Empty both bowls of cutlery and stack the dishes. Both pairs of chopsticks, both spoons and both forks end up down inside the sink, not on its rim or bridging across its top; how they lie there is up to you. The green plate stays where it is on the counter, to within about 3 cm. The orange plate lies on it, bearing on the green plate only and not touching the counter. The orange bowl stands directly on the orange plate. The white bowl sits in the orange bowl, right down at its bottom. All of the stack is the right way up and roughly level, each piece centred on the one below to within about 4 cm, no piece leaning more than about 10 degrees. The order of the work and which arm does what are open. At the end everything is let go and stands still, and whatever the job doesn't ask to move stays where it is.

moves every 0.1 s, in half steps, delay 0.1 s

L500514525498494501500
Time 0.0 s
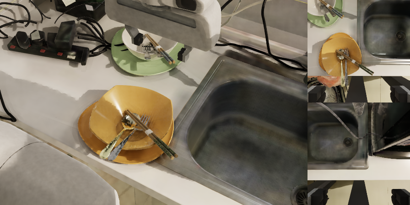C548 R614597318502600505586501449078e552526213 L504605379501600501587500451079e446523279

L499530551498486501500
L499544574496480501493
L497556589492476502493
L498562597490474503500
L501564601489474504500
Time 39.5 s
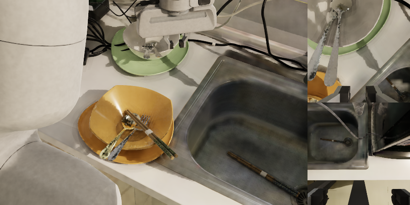C548 R614597318502600505586501449078e552526213 L513653444502598483599500514018e483536357

L472518545491512499500
L478522536494506500500
L477520533494504500500
L479516526
L481514521
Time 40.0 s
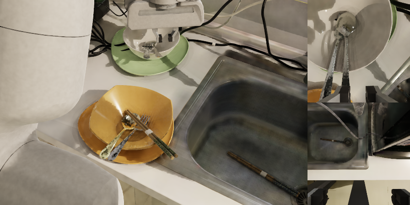C548 R614597318502600505586501449078e552526213 L508657451502598481599500510018e482541363

L485512518
L488512514
L489512512
L489512510
L488510508
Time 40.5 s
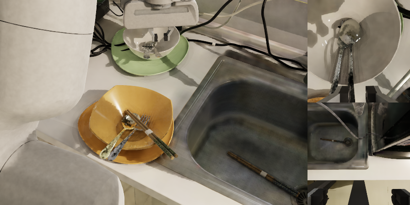C548 R614597318502600505586501449078e552526213 L506659455502598481599500510018e482544366

L488510508
L491506505
L494504502
L495500497
L497498497
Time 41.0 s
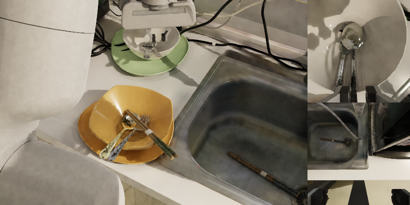C548 R614597318502600505586501449078e552526213 L505660456502598481599500510018e482545367

L496498495
L496498495
L497498497
hold
hold
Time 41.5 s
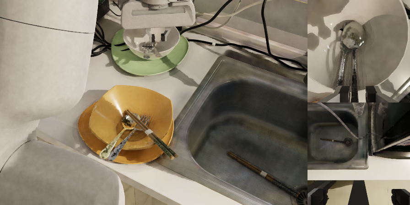C548 R614597318502600505586501449078e552526213 L505660456502598479599501510018e482546368

hold
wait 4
L500522519502496499500
L498544539500494500500
L496562539500492500500
L498572534500492500500
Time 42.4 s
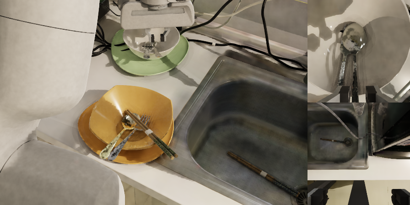C548 R614597318502600505586501449078e552526213 L504663458501598479599501511018e482548370

L502564520501494497500
L507548510501494497500
L510532505503494497500
L511522503503494497500
L511514503503494497500
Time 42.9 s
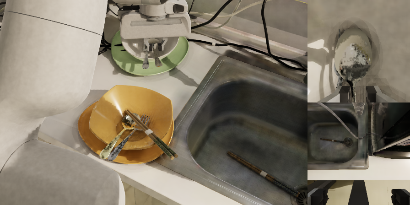C548 R614597318502600505586501449078e552526213 L503673460500598478599502511018e483555374

L511510501503494497500
L509508501503494497495
L509506501503494497495
L509506501503494497494
L509506501503494497495
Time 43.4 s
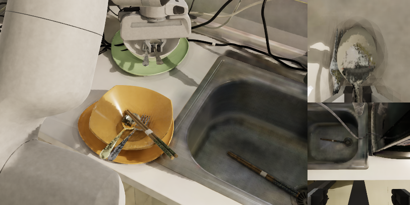C548 R614597318502600505586501449078e552526213 L503673460500598478599502511011e483555374

L509504501503494497495
L506502500501496497496
L503502497499496498495
L501502496500498500495
L501502496500498500506
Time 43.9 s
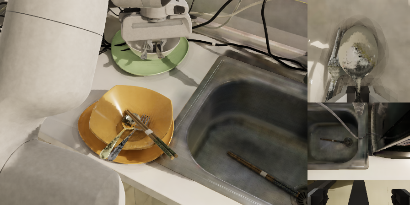C548 R614597318502600505586501449078e552526213 L504673461502598479599500513005e483556374

L501502496
L501484496
L499466496
L499448496
L498432494
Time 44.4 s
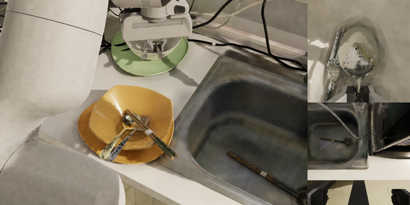C548 R614597318502600505586501449078e552526213 L505673461503598480599500514005e483554374

L498388492
L496350489
L494354487
L489372487
L487418485
